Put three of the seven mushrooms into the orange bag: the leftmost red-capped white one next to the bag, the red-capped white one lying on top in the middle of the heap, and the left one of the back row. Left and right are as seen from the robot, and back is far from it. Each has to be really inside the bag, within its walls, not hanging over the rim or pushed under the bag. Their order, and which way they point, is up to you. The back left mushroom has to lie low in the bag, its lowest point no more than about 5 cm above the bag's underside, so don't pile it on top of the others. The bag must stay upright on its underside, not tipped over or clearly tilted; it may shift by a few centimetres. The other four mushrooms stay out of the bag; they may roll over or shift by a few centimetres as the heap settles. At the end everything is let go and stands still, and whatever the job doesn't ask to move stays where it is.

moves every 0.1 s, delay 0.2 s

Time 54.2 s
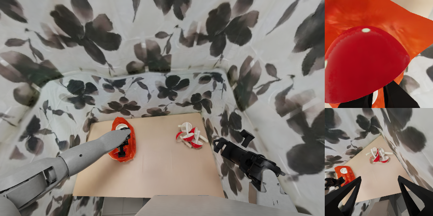C558 R571650290493582557585535460089e572638156 L418728313453588493415453476017e390618245 E500558

L503509500
L503508500
L503508499
L502508499
L503506499
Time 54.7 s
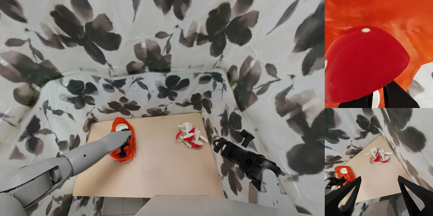C558 R571650290493582557585535460089e572638156 L418733313453588493415452476017e393620246 E500558

L502503500
L502501500
hold
L502500501
L502500500
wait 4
L501500500500500500522
L500500500500500500522
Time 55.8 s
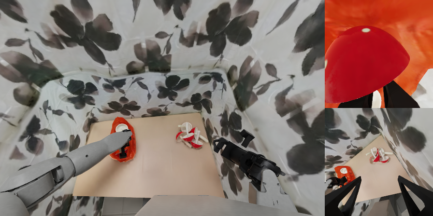C558 R571650290493582557585535460089e572638156 L418735313453588493416452476017e394621246 E500558

L500499500500500499520
hold
hold
hold
hold
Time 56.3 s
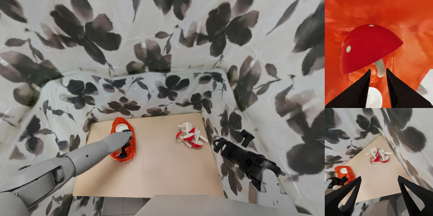C558 R571650290493582557585535460089e572638156 L419735313453588493415453476037e394621246 E500558

L501490501
L502481501
L503473501
L503469502
L503470502
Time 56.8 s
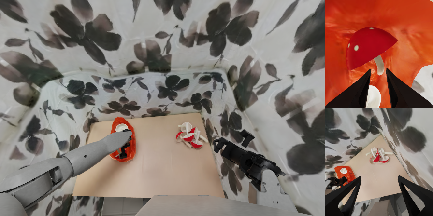C558 R571650290493582557585535460089e572638156 L419731312453588492415452476037e392620246 E500558

L502472503
L502476504
L502479504
L501487503
L500494502
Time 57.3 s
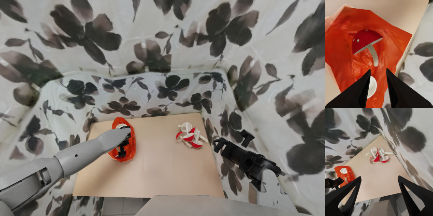C558 R571650290493582557585535460089e572638156 L421719312453588492415452476037e387615245 E500558

L500497501
L500498501
L499498501
L499498501
L500498501
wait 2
L509488503500500500507
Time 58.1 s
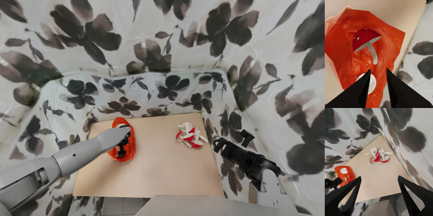C558 R571650290493582557585535460089e572638156 L421717313453588493415452476037e386614245 E500558

L517477505500501500507
L530480509501501498500
L536489512502501497500
L541497510501502497500
L531500505500502497500
L530500504500501497500
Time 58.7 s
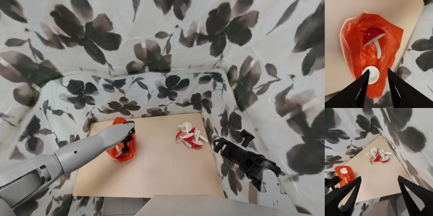C558 R571650290493582557585535460089e572638156 L431710316454588494415454476043e388615248 E500558

L532500505501501497500e513504514
L538500508501502497500e516504517
L530499508501502497500
L531498509501502497500
L533499508501502497500
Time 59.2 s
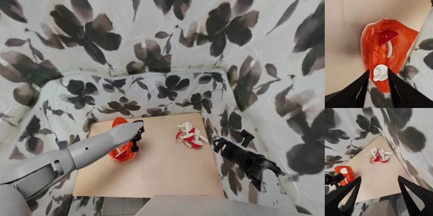C558 R571650290493582557585535460089e572638156 L445710318457590495412457479043e395618253 E500558

L538499509501502496500
L530499506501501497500
L530499505501501497500e513500515
L533499507501502497500e515500517
L538497512501502496500
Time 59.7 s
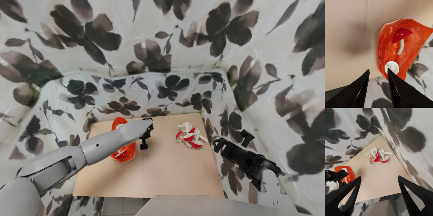C558 R571650290493582557585535460089e572638156 L460710321462593498409463480043e403622258 E500558

L530497510501501496500
L531498507501502496500
L533500506501502496500
L538500508501502496500e521502515
L531499506501502497500e515499515
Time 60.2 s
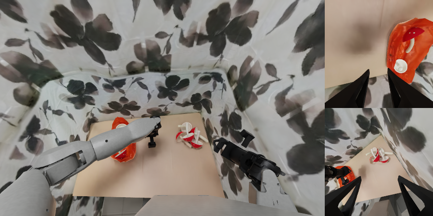C558 R571650290493582557585535460089e572638156 L473709325467594499407467482043e409623263 E500558

L531497508501502497500
L534498509501502496500
L538500508501502496500
L530499505501502496500
L531498505501502496500
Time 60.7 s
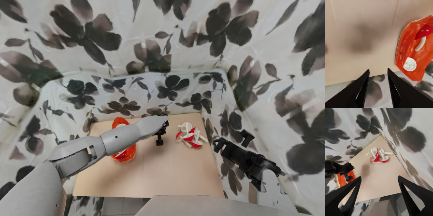C558 R571650290493582557585535460089e572638156 L487710328471596501405472484043e417624269 E500558

L533499507501502497500
L538499509501502496500e525499514
L532498506501503496500e518497512
L530496507501502497500
L532498508501502497500
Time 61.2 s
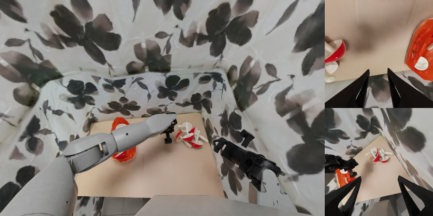C558 R571650290493582557585535460089e572638156 L503710331478597503403478487043e427625272 E500558

L537500508501502497500
L531498504501502497500
L531497505501502497500
L534499506501502497500
L537500509501502497500
